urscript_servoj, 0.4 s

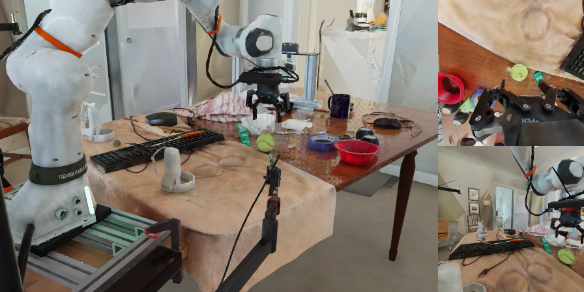R joints -16 37 -6 -90 1 128 -21, 657 -248 110, 1 -3 -100, 2 100 -3, 84. Camera -578 -729 492, 83 45 -34, 48 -88 0
servoj([-0.2713, 0.6542, -0.1034, -1.5711, 0.0219, 2.2345, -0.3607])
rq_move(0)

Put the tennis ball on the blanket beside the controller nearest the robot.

servoj([-0.2808, 0.6697, -0.0986, -1.5529, 0.0495, 2.2179, -0.4002])
rq_move(1)
